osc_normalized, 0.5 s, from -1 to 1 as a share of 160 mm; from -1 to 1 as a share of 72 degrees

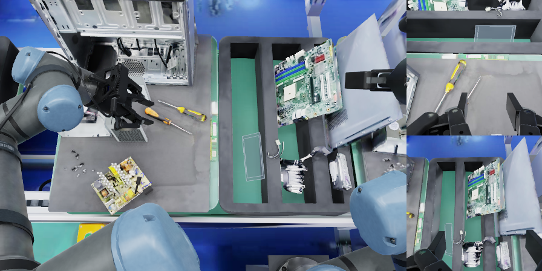R 373 -288 435, 48 1 -88, 0 -100 -2, 88. L 424 162 176, 0 -65 -76, -100 0 0, 46. Camera 73 22 985, 34 0 -94, 0 -100 0

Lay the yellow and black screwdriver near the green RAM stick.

[0.000, 0.000, 0.000, 0.000, 0.000, 0.000, -1.00, 0.096, -0.169, -0.331, 0.197, 0.014, -0.152, -0.06]
